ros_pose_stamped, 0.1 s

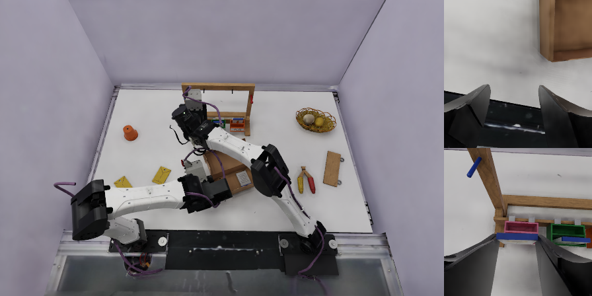R 466 119 155, 91 3 -42, 4 -100 1, 43. L 131 73 98, 46 4 -88, 29 -95 11, 63. Camera -149 10 974, 50 0 -87, 1 -100 1
right_pose: {position: {x: 0.4657, y: 0.1193, z: 0.1545}, orientation: {x: -0.841, y: -0.017, z: -0.540, w: 0.007}}
right_gripper: {position: 0.0432}
left_pose: {position: {x: 0.1307, y: 0.0733, z: 0.0980}, orientation: {x: 0.958, y: 0.155, z: 0.239, w: 0.019}}
left_gripper: {position: 0.0629}

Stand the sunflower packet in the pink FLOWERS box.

right_pose: {position: {x: 0.4756, y: 0.1136, z: 0.1418}, orientation: {x: -0.840, y: 0.001, z: -0.542, w: -0.005}}
right_gripper: {position: 0.0305}
left_pose: {position: {x: 0.1356, y: 0.0810, z: 0.0910}, orientation: {x: 0.950, y: 0.178, z: 0.255, w: -0.023}}
left_gripper: {position: 0.0624}
